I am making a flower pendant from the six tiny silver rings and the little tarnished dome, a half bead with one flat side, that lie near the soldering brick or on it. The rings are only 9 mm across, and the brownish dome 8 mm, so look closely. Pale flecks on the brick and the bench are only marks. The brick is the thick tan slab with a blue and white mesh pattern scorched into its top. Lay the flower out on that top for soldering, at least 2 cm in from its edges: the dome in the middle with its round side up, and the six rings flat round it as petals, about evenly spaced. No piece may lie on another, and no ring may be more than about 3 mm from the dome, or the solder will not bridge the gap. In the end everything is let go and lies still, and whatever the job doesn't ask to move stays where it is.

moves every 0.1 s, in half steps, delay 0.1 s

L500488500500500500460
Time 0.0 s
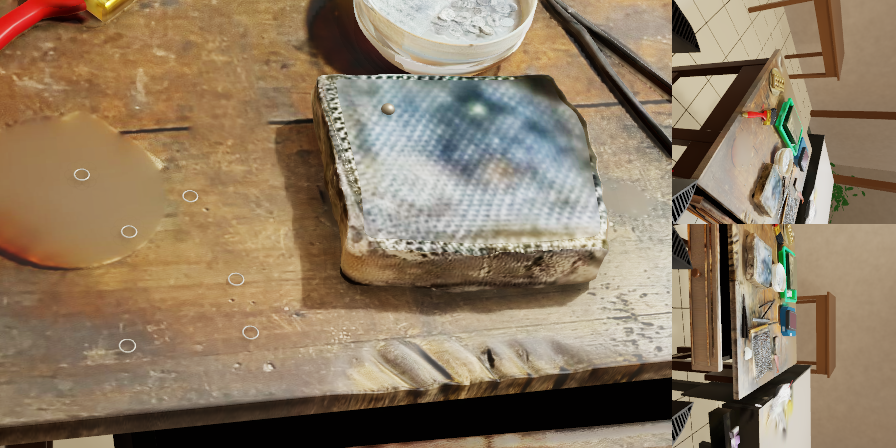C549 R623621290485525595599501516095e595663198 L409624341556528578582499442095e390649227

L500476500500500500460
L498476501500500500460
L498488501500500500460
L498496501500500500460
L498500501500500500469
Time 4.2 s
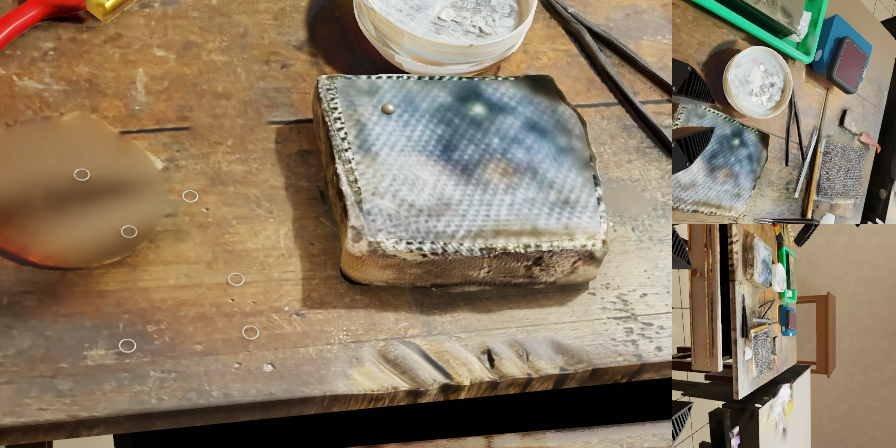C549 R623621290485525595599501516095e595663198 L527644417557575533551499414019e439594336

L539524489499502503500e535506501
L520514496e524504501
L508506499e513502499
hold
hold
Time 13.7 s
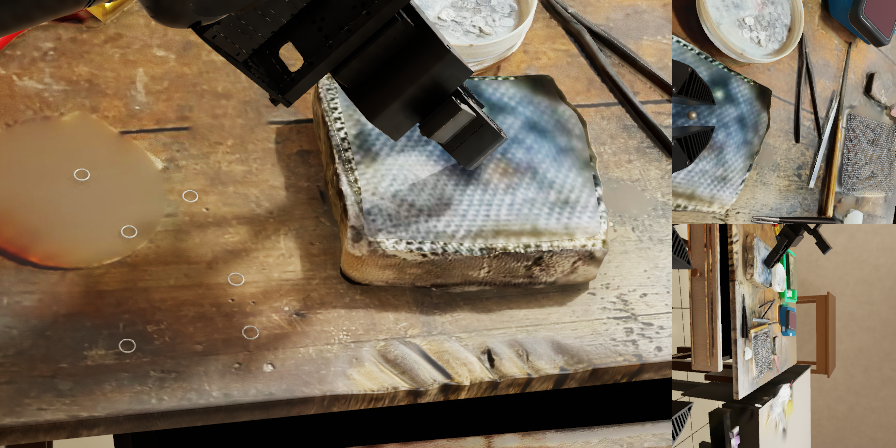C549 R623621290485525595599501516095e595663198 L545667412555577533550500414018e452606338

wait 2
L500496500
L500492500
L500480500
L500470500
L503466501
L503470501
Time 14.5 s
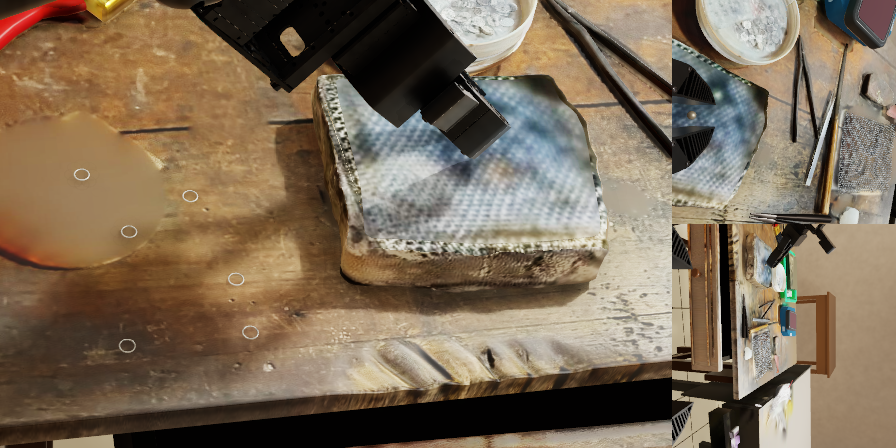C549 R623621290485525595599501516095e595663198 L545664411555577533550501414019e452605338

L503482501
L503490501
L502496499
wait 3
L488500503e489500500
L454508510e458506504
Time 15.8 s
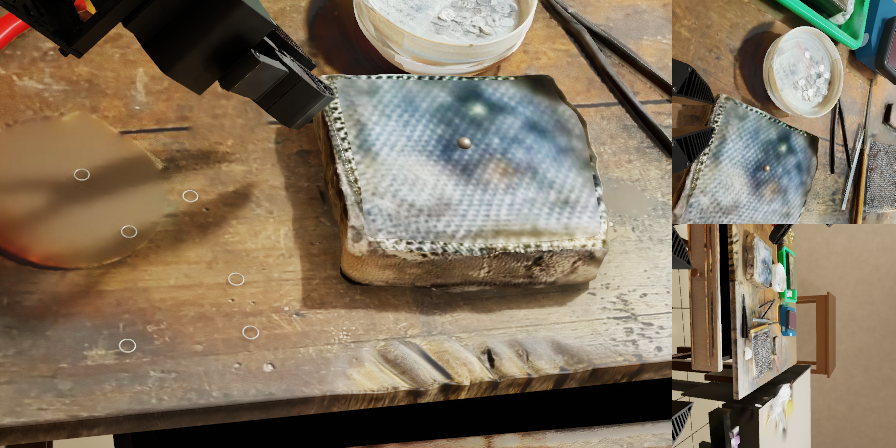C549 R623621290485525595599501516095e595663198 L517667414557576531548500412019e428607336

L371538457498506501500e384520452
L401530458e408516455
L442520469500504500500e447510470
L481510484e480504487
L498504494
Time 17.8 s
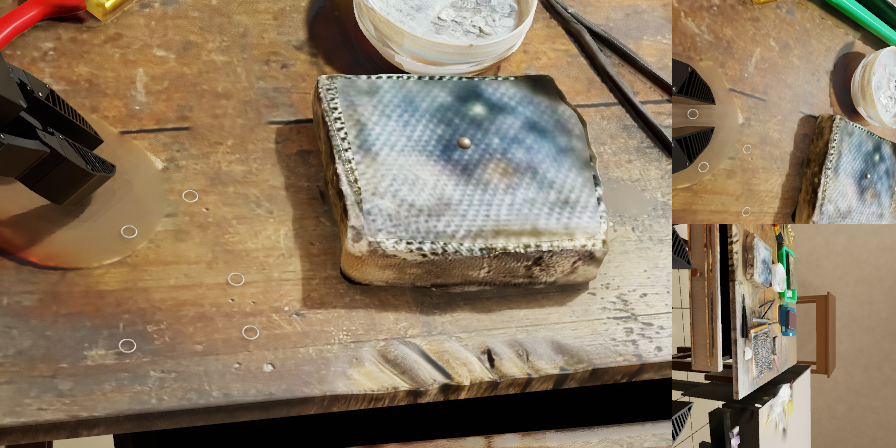C549 R623621290485525595599501516095e595663198 L491676406558576528544500410019e404612326

L498504501
L498504501
L498504501
L498504501
L498504501
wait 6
L497504499500500500489
L497504499500500500489
L497504499499500503491
L497504499
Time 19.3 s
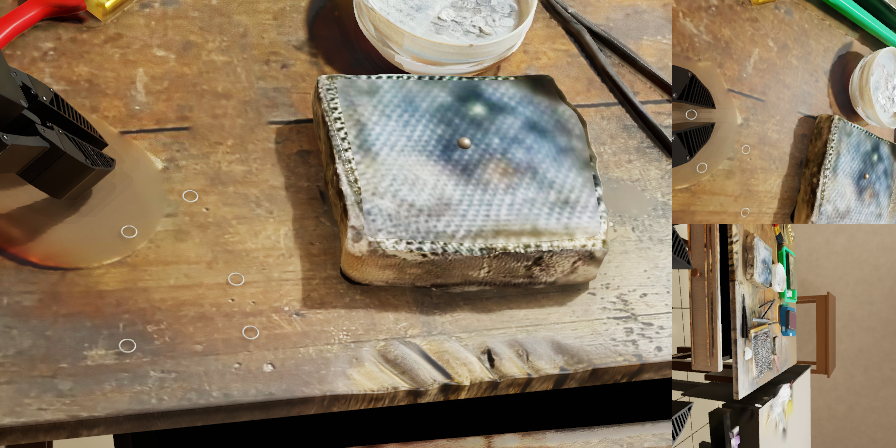C549 R623621290485525595599501516095e595663198 L492676406558576529544500410010e404612326

L497504499
L497504499
L497504499
L497500499
L497496499
L497484499
L500472500
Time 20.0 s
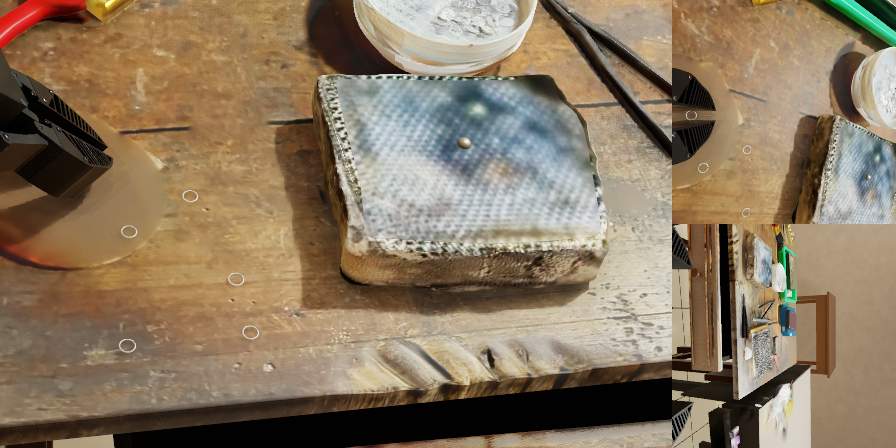C549 R623621290485525595599501516095e595663198 L491676406557577528544500410008e404611326

L504462500
L509454501
L509452501
L510452503
L510458503
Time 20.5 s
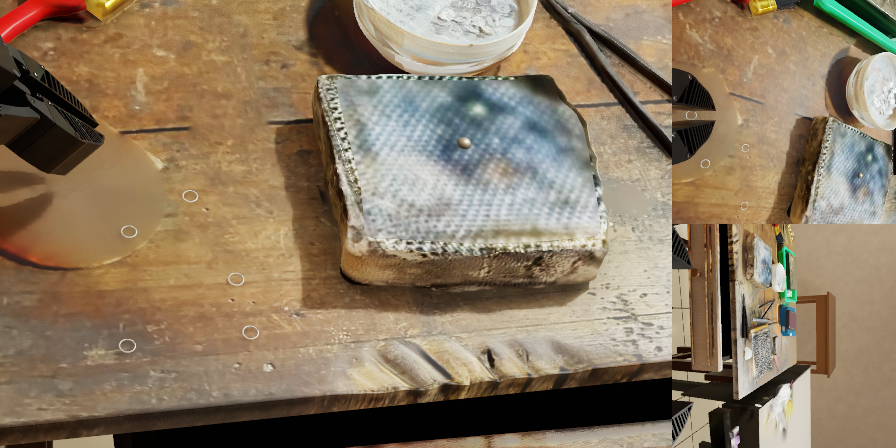C549 R623621290485525595599501516095e595663198 L490671406556578528545500411008e404609326

L510468503
L511480500
L509484501
L509484501
L509484501
L509484501
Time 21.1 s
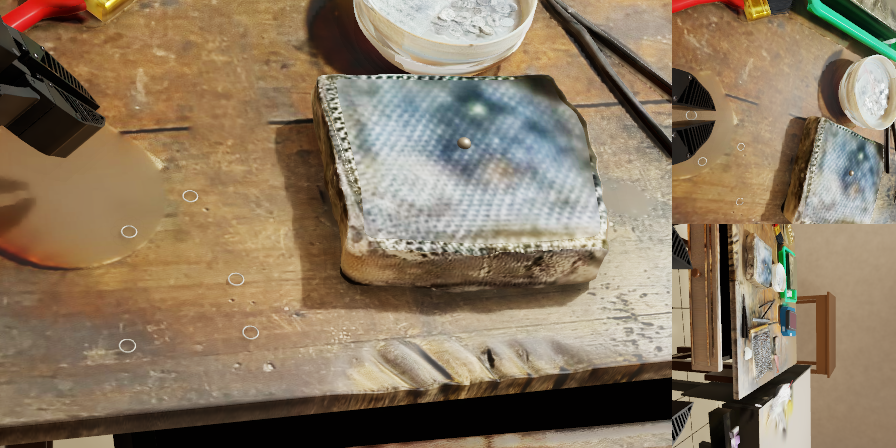C549 R623621290485525595599501516095e595663198 L490668406556578528545500411008e404608326

L506490500
L504494500
L504496499
L503496501
hold
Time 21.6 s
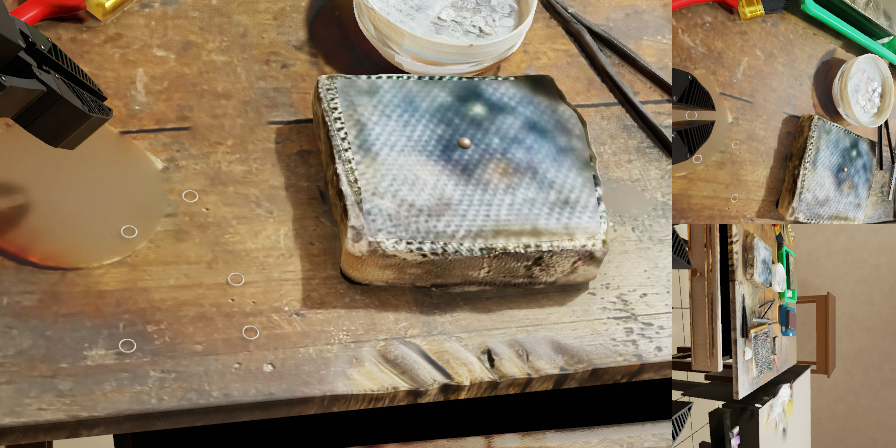C549 R623621290485525595599501516095e595663198 L491666406557577528544500410008e405607327

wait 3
L511500506502498499500e506502504
L544496519503494497500e532500520
L588494531503488497500e567500538
L625494536504484499500e601500548
L648496524501482497500e622502546
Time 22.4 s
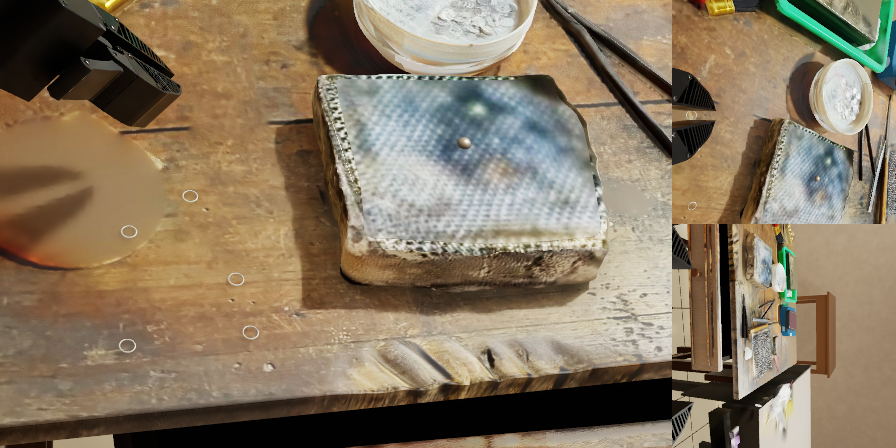C549 R623621290485525595599501516095e595663198 L503665411556575534550502414008e414607331

L656500508497482499500e632504537
L649504494496482501500e633506524
L632508479496484501500e619506512
L601510472494488502500e591506502
L559508480496492501500e558504498
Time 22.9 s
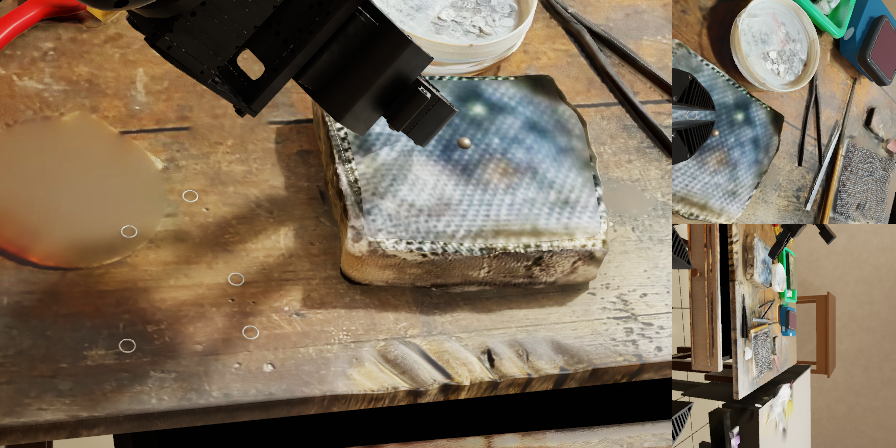C549 R623621290485525595599501516095e595663198 L540665411550576542563501422008e444608338

L523504493e523502499
L499504503
L496506501
L497506499
L497506499
L497504499
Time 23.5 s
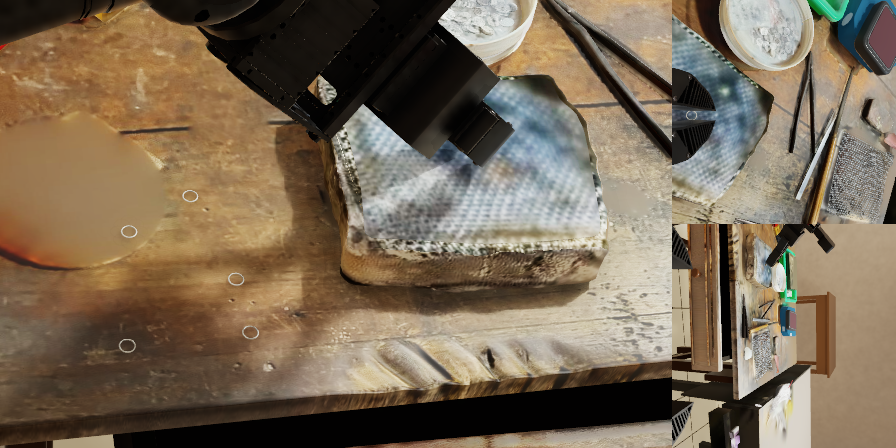C549 R623621290485525595599501516095e595663198 L546665409549576542565500424008e450608338

hold
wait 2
L500504500
L500508500
L499510503
L499508503
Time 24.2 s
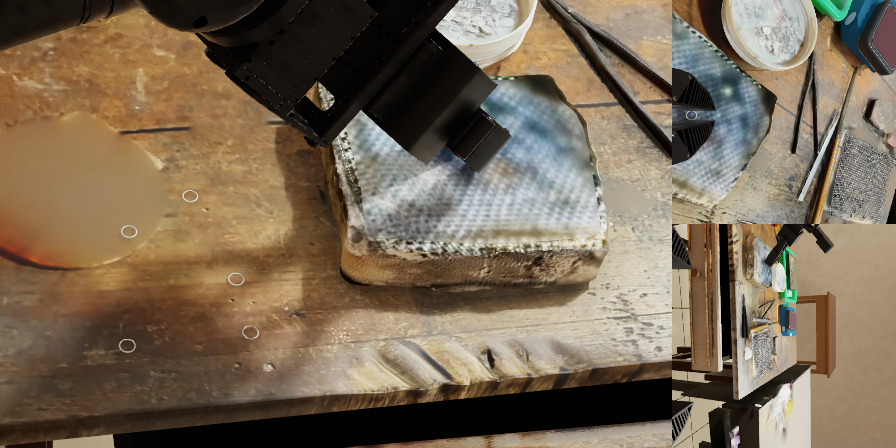C549 R623621290485525595599501516095e595663198 L545666409549576542565500424008e450609338

L501506502
L501504502
hold
hold
hold
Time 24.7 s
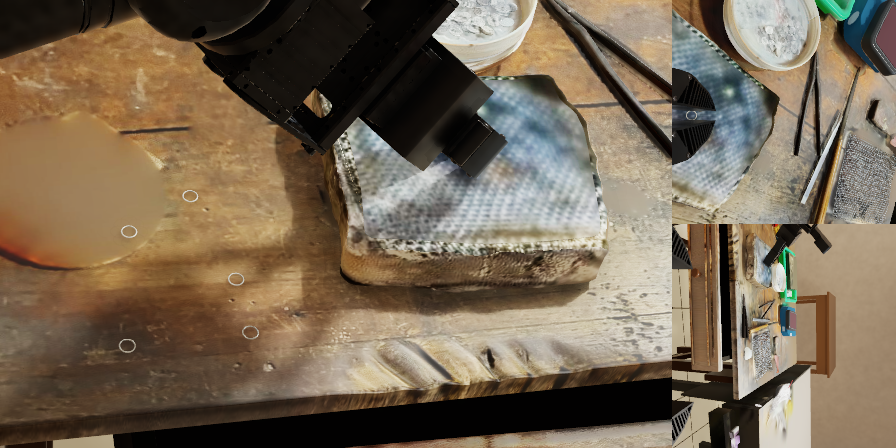C549 R623621290485525595599501516095e595663198 L545667409549576542565500424008e450609338

hold
hold
L500500500500500500512
L500500500500500500512
L500500500500500500509
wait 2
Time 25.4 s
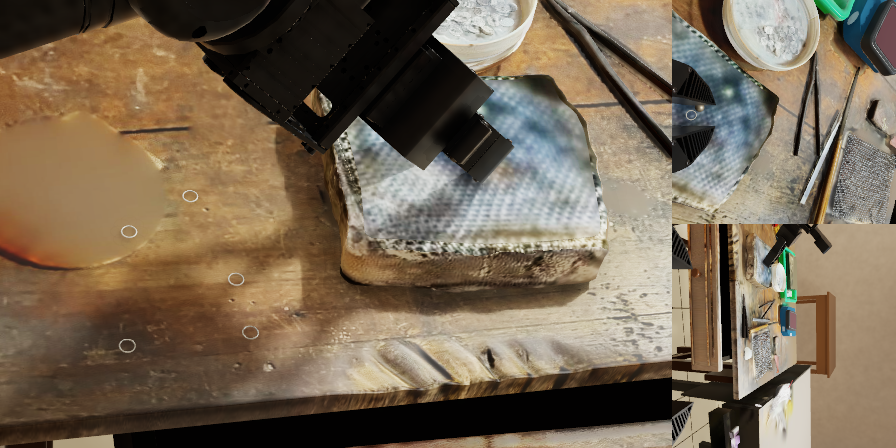C549 R623621290485525595599501516095e595663198 L545667409549576542565500424018e450609338

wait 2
L500496500
L500492500
L500480500
L500470500
L502464499
L502468499
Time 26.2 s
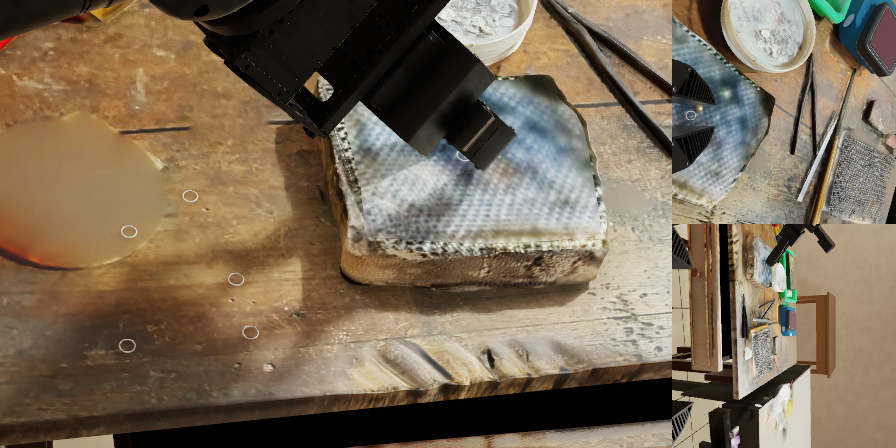C549 R623621290485525595599501516095e595663198 L545664409549577542565500424018e450608338

L503480501
L501492502
hold
hold
L494498500500502500500e494498500
L477500503502508499500e472500500
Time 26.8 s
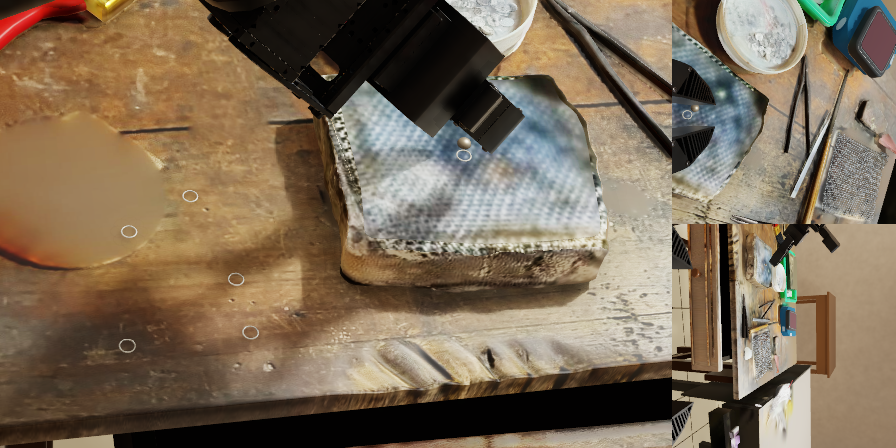C549 R623621290485525595599501516095e595663198 L545661409549576542565500424018e449606338

L454504504506514498500e442504502
L432512497506520498500e413508498
L416522480504526499500e397510490
L404528461504532499500e382512481
L400532439503536501500e376512470
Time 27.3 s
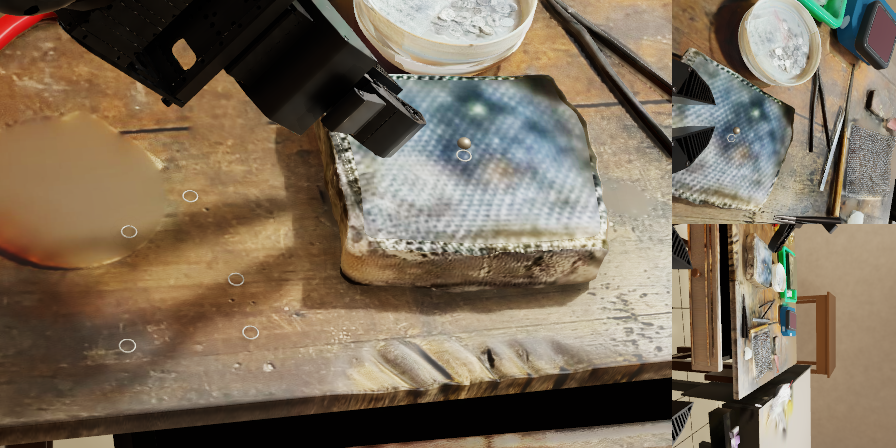C549 R623621290485525595599501516095e595663198 L530663408558574535550502413018e431607336

L399538416499536503500e380512458
L406538400497538503500e387512451
L410536394495536504500e401512447
L425530401495530504500e419510449
L445522417495522504500e442506457
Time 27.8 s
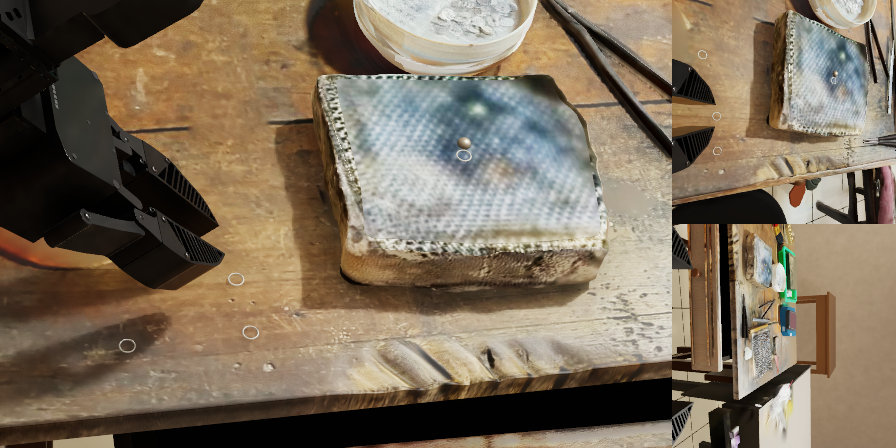C549 R623621290485525595599501516095e595663198 L505672386564575514520501402018e404610326

L467514446497514503500e465504473
L488506477498506501500e487502488
L500502494
hold
hold
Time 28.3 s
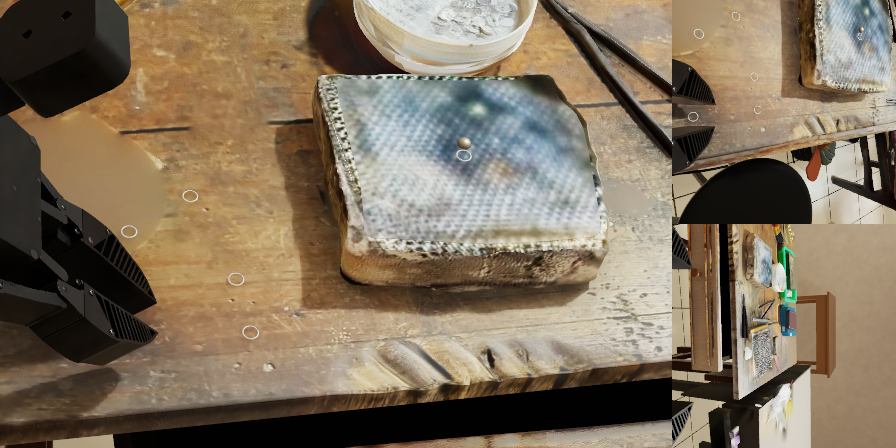C549 R623621290485525595599501516095e595663198 L500674377564577507511500401018e397611321

hold
L501504497
L501506497
L504508499
L504506500
L502506499
L500508500
L498508501
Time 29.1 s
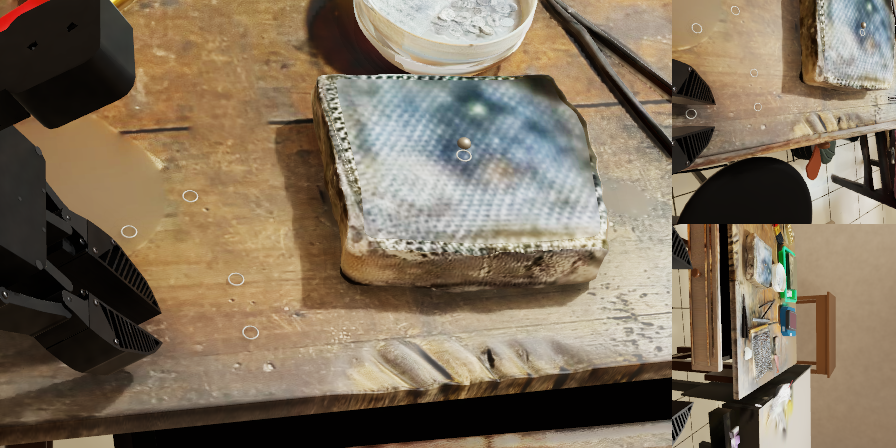C549 R623621290485525595599501516095e595663198 L500676376564577507511499401018e397612321

L498508501
L497506503
L497504503
L496504501
L496504501
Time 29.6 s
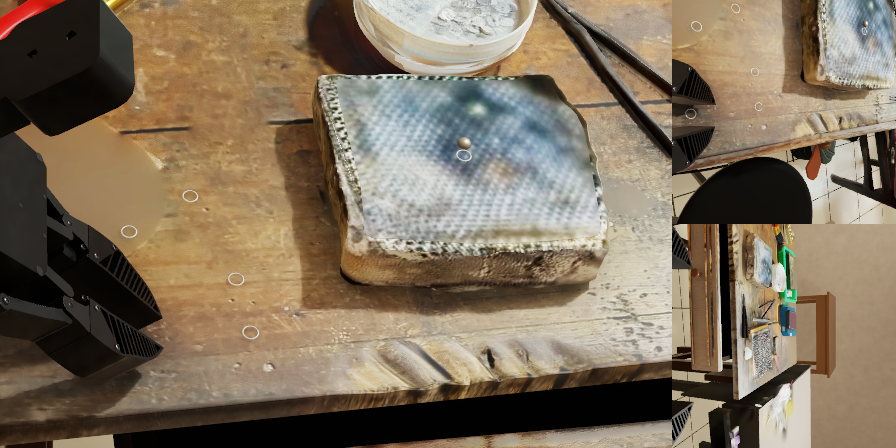C549 R623621290485525595599501516095e595663198 L500676376564576507511500401019e397612321

L496504501
L496504501
L496504501
L497504499
L497504499
L497504499
L497504499
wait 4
L497504499501500502489
L497504499501500502489
L498504501500500500492
L498504501
L498504501
